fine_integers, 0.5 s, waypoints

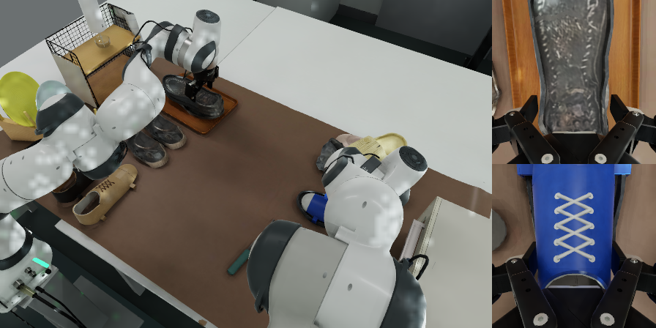R 583 -374 34, -1 21 -98, 100 2 0, 72. L 747 277 83, 4 21 -98, 99 -12 1, 87. Camera -6 -375 965, 51 31 -80, 52 -85 1
58252,-37409,3419,-20826,-21296,-2183,7241,74690,27673,8324,-22446,-19896,-2512,8731

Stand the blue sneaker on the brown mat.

58006,-36231,8342,-20986,-21211,-2185,3255,69995,27289,15794,-22417,-19773,-2452,8760
